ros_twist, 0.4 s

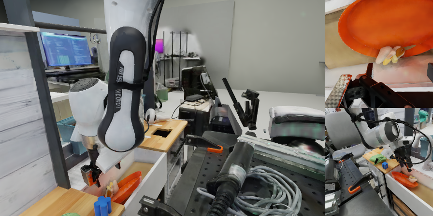R 608 -52 118, 12 -26 -96, 20 95 -24, 83. Camera 213 352 518, 41 -87 -29, -90 -43 0

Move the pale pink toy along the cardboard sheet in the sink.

twist: {linear: {x: 0.010, y: -0.003, z: -0.014}, angular: {x: -0.08, y: -0.06, z: 0.14}}
gripper: {position: 0.083}
